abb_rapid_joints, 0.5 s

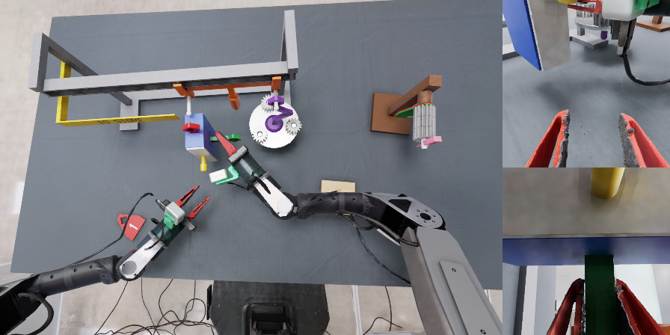R joints -1 165 -76 -135 -49 3, 469 102 147, 75 66 0, 1 -2 100, 18. L joints 19 117 -51 156 36 -106, 326 177 75, 73 -64 -24, -67 -74 -2, 36. Camera 304 -8 717, 15 7 -99, -2 -100 -7
T_ROB_R: MoveAbsJ [-1.4,165.0,-76.0,-135.2,-48.9,2.8], vmax, fine, tool0;
T_ROB_R: g_MoveTo 17.7;
T_ROB_L: MoveAbsJ [19.5,117.0,-51.0,155.7,36.2,-105.7], vmax, fine, tool0;
T_ROB_L: g_MoveTo 35.8;

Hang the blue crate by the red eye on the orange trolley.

T_ROB_R: MoveAbsJ [-0.8,165.2,-76.5,-135.0,-49.0,2.8], vmax, fine, tool0;
T_ROB_R: g_MoveTo 2.9;
T_ROB_L: g_MoveTo 35.9;
